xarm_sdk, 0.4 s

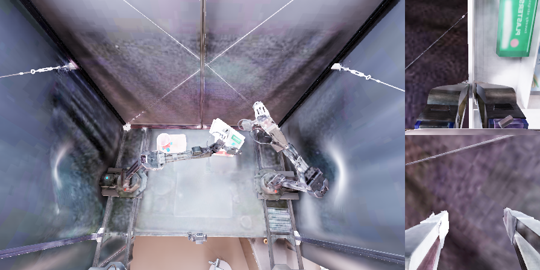R 345 -312 445, 86 4 -51, 43 48 76, 46. L 294 -171 269, 76 -61 -24, -18 16 -97, 2. Camera -202 0 1256, 42 -1 -91, 1 -100 1
right.set_servo_cartesian([345.3, -311.7, 444.7, 123.7, 23.3, 107.4])
right.set_gripper_position(611)
left.set_servo_cartesian([293.6, -171.3, 269.5, -104.1, 0.6, -128.8])
left.set_gripper_position(25)

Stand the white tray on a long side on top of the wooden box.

right.set_servo_cartesian([345.1, -311.7, 444.8, 123.8, 23.3, 107.5])
right.set_gripper_position(620)
left.set_servo_cartesian([285.9, -171.5, 268.0, -97.2, 0.4, -129.4])
left.set_gripper_position(0)
